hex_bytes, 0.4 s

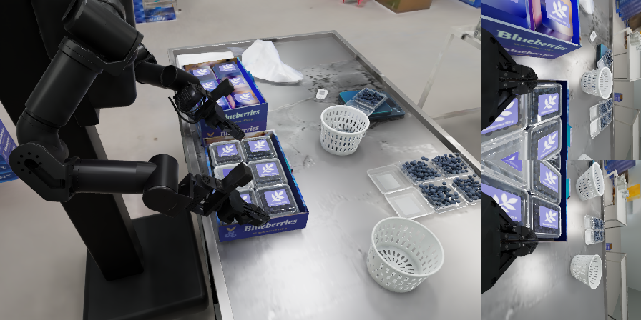R 66 796 587, 73 67 15, 19 1 -98, 4. L -3 793 966, 66 74 13, 19 0 -98, 4. Camera 894, 0 69 72, 100 0 0

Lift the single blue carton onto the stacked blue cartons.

8058037FA800800800FFF7FD8067FC800800800FFF
